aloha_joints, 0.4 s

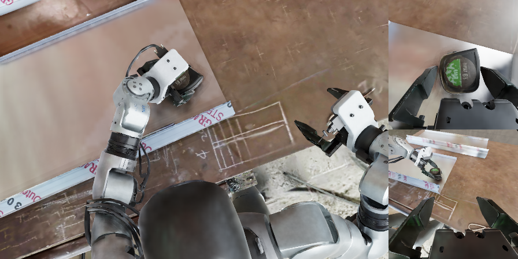R joints 9 -36 -67 -50 15 73 84, 176 -269 191, 74 35 -57, 41 -91 -4, 82. L joints -65 8 -30 35 3 44 -48, 354 -57 33, 22 -62 -75, -94 -35 2, 82. Camera 99 -7 956, 14 -5 -99, -32 -95 0
[-1.137, 0.147, -0.527, 0.609, 0.055, 0.765, -0.845, 1.00, 0.157, -0.632, -1.170, -0.865, 0.264, 1.278, 1.465, 1.00]

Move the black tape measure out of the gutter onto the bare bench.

[-1.139, 0.147, -0.529, 0.621, 0.056, 0.755, -0.846, 0.38, 0.157, -0.632, -1.170, -0.865, 0.264, 1.278, 1.465, 1.00]
